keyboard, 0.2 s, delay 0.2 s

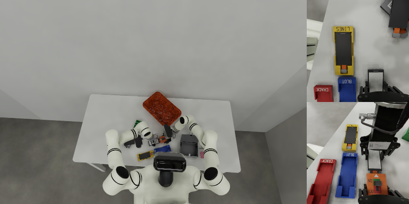R 72 1387 435, -40 91 -12, -29 0 96, 48. L -17 1380 409, 16 99 5, -28 0 96, 39. Camera 1405, -1 87 48, 100 1 0

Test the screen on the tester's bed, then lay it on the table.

R> x13 L> a9 s3 x9
